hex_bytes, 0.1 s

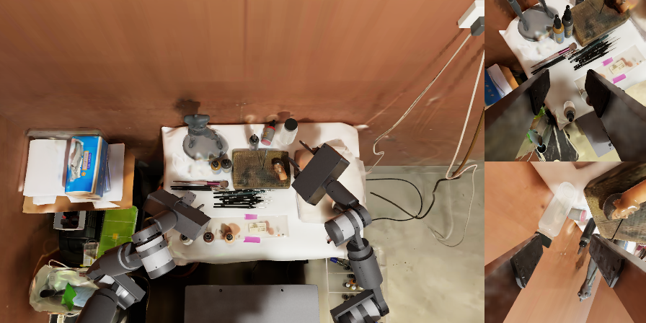R 169 1172 373, -43 54 72, -57 45 -68, 54. L -139 1144 211, 22 90 38, 86 0 -51, 43. Camera 1322, 0 96 28, 100 0 0

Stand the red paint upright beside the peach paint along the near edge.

7FC80D8237ED82FA0F5C380080080080080080081C
